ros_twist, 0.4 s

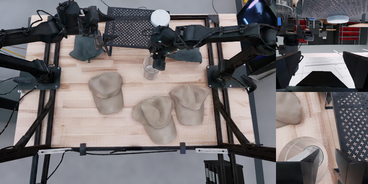R 75 -94 151, 17 50 -85, 98 -19 8, 27. L 150 79 252, 19 -94 -28, 98 20 0, 80. Camera -295 -22 927, 23 0 -97, -1 -100 0

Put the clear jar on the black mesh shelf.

right_twist: {linear: {x: -0.001, y: -0.003, z: -0.041}, angular: {x: 0.01, y: 0.00, z: 0.00}}
right_gripper: {position: 0.000}
left_twist: {linear: {x: 0.000, y: 0.000, z: 0.000}, angular: {x: 0.00, y: 0.00, z: 0.00}}
left_gripper: {position: 0.080}
